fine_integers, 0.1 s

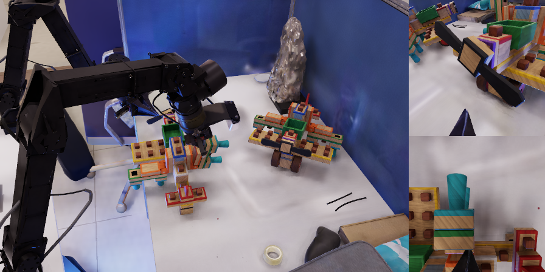R 432 -182 156, 29 14 -95, -17 -97 -20, 0. L 395 73 89, 50 -84 -22, -87 -48 -13, 0. Camera 161 -819 740, 31 71 -63, 92 -40 0
43161,-18196,15624,-29229,2946,-4092,0,39455,7348,8906,17571,-11562,15113,0

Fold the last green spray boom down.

45023,-18376,15264,-29185,2918,-4097,0,39453,7347,8918,17574,-11562,15095,0
